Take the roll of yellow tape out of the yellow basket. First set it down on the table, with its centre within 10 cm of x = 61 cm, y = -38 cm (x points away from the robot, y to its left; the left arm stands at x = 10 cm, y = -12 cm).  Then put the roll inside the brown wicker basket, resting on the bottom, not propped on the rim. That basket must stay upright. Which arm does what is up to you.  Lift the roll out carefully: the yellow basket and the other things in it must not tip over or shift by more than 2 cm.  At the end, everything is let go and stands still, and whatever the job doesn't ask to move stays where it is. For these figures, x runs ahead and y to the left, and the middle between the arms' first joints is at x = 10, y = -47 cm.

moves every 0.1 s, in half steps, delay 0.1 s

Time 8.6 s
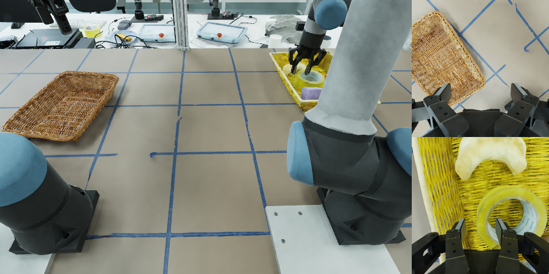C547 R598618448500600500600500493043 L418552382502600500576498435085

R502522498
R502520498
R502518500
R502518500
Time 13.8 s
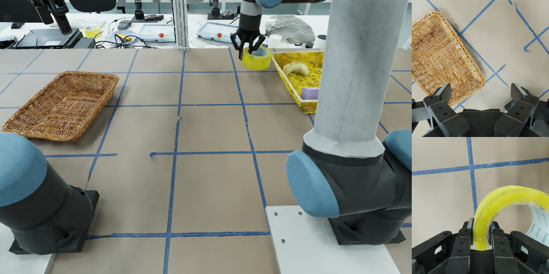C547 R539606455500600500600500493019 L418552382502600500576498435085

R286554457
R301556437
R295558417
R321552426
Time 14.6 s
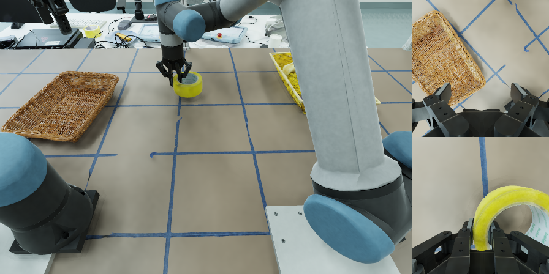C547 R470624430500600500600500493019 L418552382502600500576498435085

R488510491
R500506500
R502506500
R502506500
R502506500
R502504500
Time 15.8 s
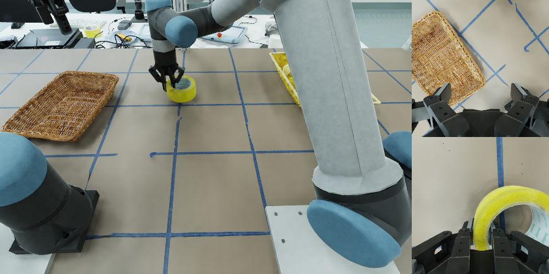C547 R469626429500600500600500493019 L418552382502600500576498435085

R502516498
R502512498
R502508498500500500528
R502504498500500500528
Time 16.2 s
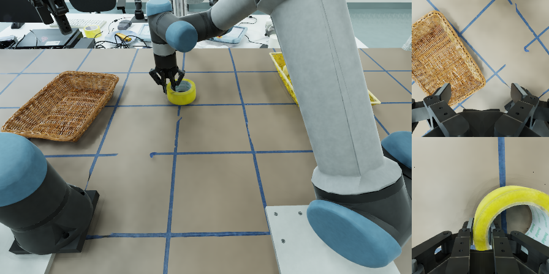C547 R469628429500600500600500493019 L418552382502600500576498435085

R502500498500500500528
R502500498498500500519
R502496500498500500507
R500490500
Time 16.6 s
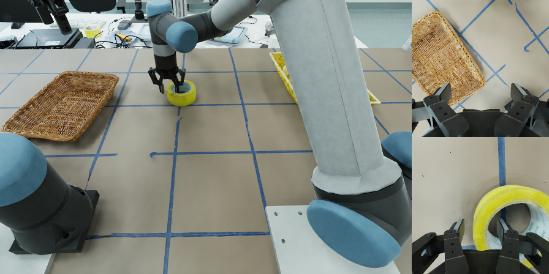C547 R469629429500600499600500493046 L418552382502600500576498435085

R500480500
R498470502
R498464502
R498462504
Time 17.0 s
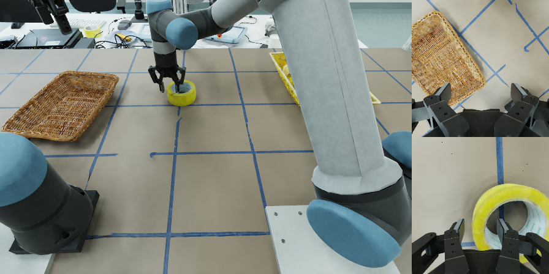C547 R469626429500600499600500493046 L418552382502600500576498435085

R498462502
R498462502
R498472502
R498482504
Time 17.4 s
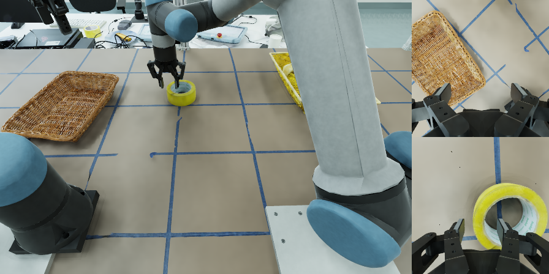C547 R469621429500600499600500493046 L418552382502600500576498435085

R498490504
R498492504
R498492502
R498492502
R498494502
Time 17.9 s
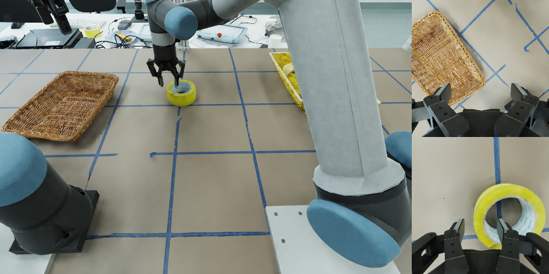C547 R469620429500600499600500493046 L418552382502600500576498435085

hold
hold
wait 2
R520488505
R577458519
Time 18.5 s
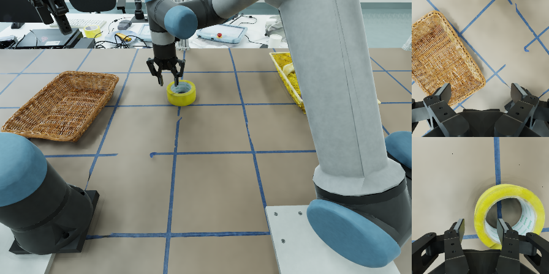C547 R469619429500600499600500493046 L418552382502600500576498435085

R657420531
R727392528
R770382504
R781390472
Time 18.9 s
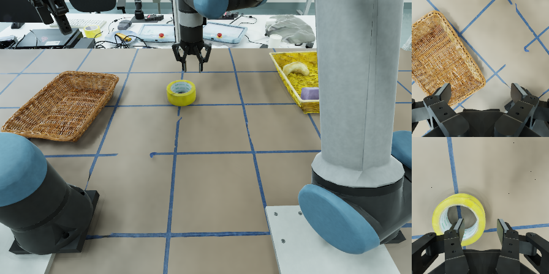C547 R504602434500600500600500493046 L418552382502600500576498435085

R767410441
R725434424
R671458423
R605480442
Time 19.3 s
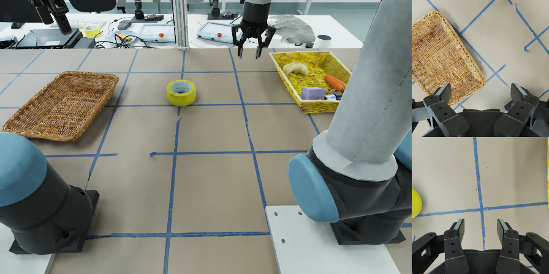C547 R547587423500600500600500493046 L418552382502600500576498435085

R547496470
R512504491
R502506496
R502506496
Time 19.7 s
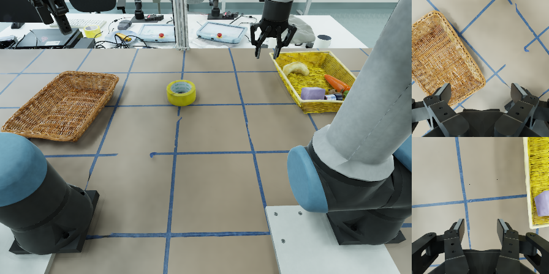C547 R553586419500600499600500493046 L418552382502600500576498435085

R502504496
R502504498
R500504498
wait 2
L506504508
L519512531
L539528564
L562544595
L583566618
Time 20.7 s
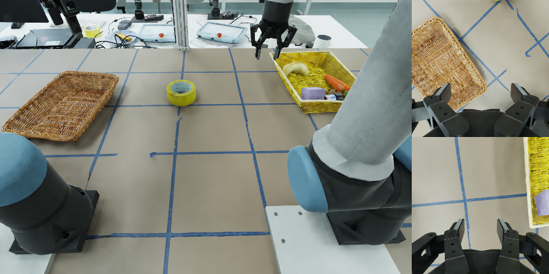C547 R553586419500600499600500493046 L424557392502600500576498435085

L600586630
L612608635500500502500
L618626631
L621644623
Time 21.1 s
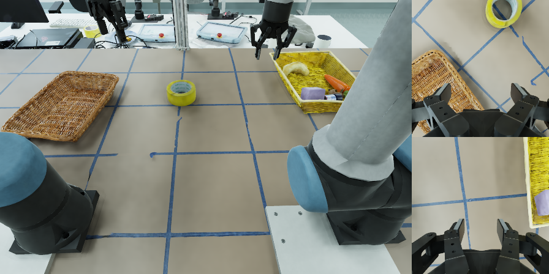C547 R553586419500600499600500493046 L443575415501600500576499435085

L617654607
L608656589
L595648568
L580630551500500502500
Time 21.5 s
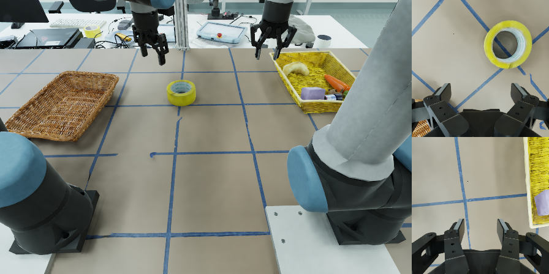C547 R553586419500600499600500493046 L463603432501600500576499435085

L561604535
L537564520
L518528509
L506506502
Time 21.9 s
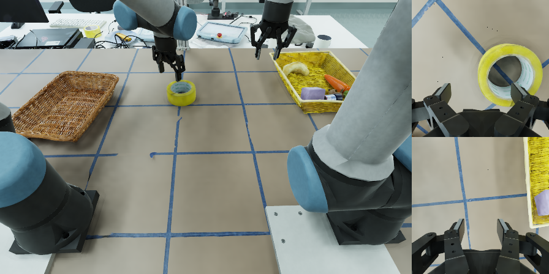C547 R553586419500600499600500493046 L470617436500600499576499435085

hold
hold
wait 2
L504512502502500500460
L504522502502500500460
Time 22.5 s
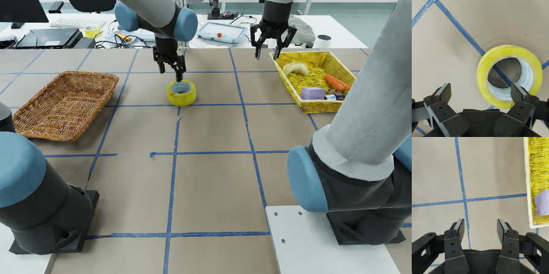C547 R553586419500600499600500493046 L471618437500600500576500435083

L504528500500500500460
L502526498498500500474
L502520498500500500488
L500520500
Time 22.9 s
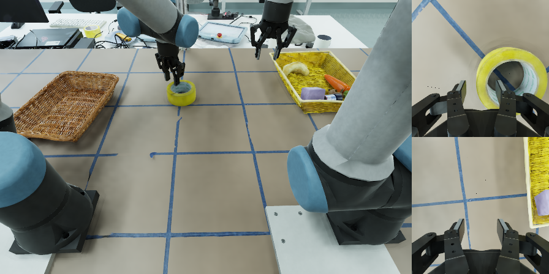C547 R553586419500600499600500493046 L471622437501600500576500435043

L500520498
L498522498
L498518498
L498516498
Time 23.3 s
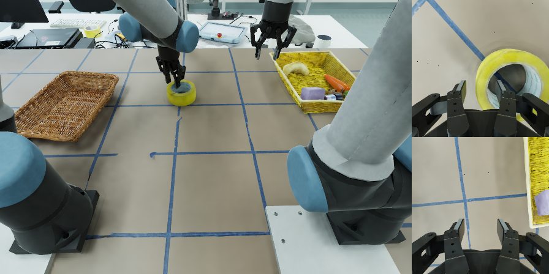C547 R553586419500600499600500493046 L472625437501600501576500435043

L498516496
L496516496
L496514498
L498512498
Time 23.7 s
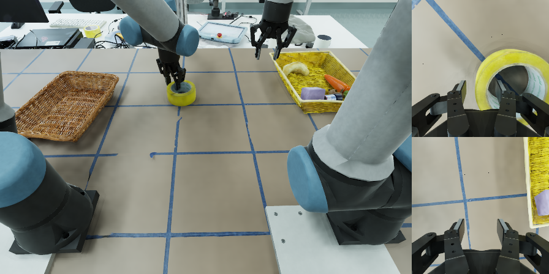C547 R553586419500600499600500493046 L472627437501600501576500435043

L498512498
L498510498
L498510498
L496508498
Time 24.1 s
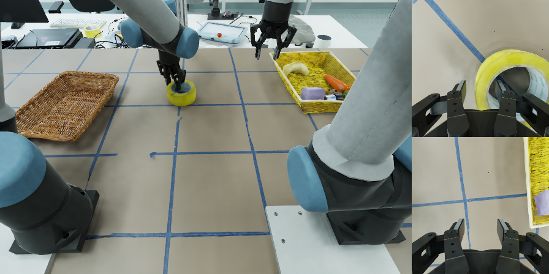C547 R553586419500600499600500493046 L472629437501600501576500435043

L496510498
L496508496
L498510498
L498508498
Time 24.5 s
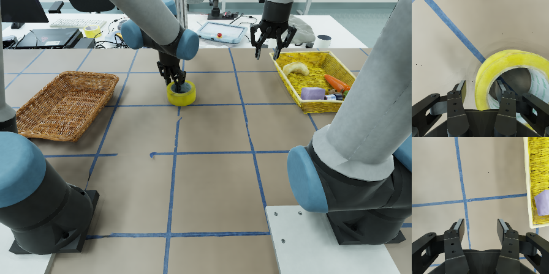C547 R553586419500600499600500493046 L472630437501600501576500435043

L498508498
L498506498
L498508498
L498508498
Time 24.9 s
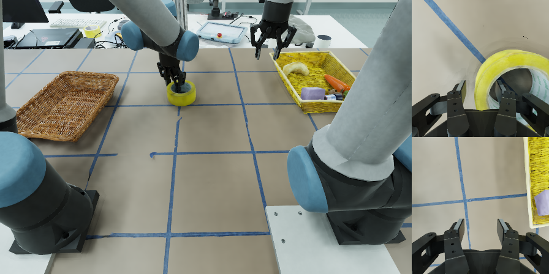C547 R553586419500600499600500493046 L472631437501600501576500435043

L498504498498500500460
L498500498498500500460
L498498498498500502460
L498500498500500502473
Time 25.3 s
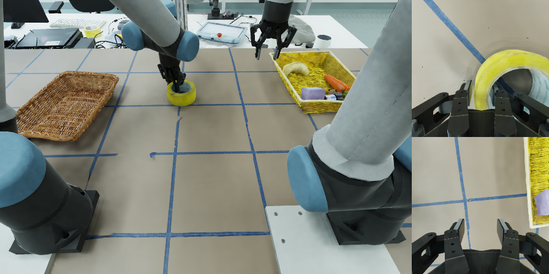C547 R553586419500600499600500493046 L472631437500600500576500435018

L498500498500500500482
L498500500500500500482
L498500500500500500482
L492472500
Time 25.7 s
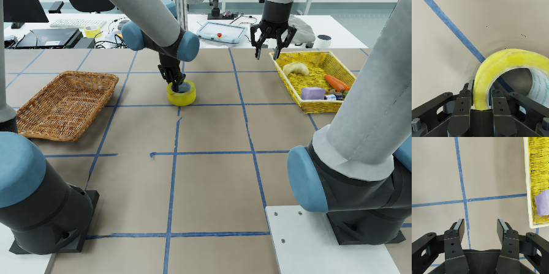C547 R553586419500600499600500493046 L472631437500600500576500435018

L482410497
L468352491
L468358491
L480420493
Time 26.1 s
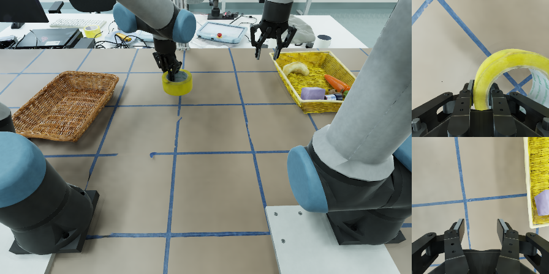C547 R553586419500600499600500493046 L467611435500600500576500435018

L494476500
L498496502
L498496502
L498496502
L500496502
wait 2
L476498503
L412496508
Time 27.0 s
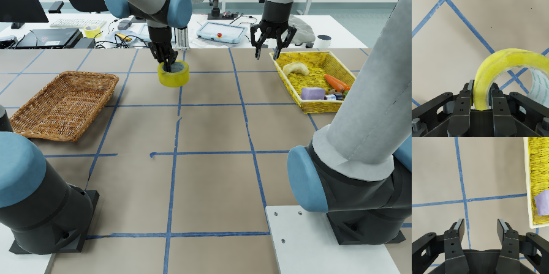C547 R553586419500600499600500493046 L466608435500600500576500435018

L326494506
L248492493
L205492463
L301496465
